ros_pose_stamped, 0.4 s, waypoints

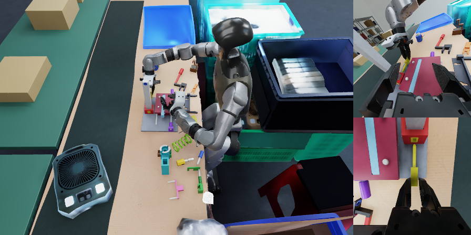R 353 -141 41, 3 37 -93, 100 -8 0, 14. L 258 -39 109, 34 -92 -21, -89 -24 -38, 68. Camera 260 737 948, -3 -61 -79, -100 5 0
right_pose: {position: {x: 0.3534, y: -0.1414, z: 0.0411}, orientation: {x: -0.721, y: -0.667, z: -0.139, w: 0.126}}
right_gripper: {position: 0.0136}
left_pose: {position: {x: 0.2580, y: -0.0394, z: 0.1086}, orientation: {x: 0.538, y: -0.562, z: 0.576, w: 0.251}}
left_gripper: {position: 0.0678}

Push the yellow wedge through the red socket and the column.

right_pose: {position: {x: 0.3547, y: -0.1405, z: 0.0397}, orientation: {x: -0.721, y: -0.666, z: -0.142, w: 0.128}}
right_gripper: {position: 0.0000}
left_pose: {position: {x: 0.2584, y: -0.0396, z: 0.1091}, orientation: {x: 0.538, y: -0.561, z: 0.577, w: 0.249}}
left_gripper: {position: 0.0684}
